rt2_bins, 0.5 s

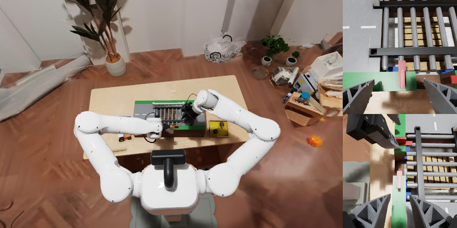R 415 -88 211, 2 50 -86, 100 -4 0, 28. L 413 66 155, 49 -3 -87, -7 -100 0, 62. Camera -173 -20 1273, 52 0 -86, -4 -100 -2

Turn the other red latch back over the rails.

0 128 128 128 128 128 128 168 124 171 139 129 132 84 64
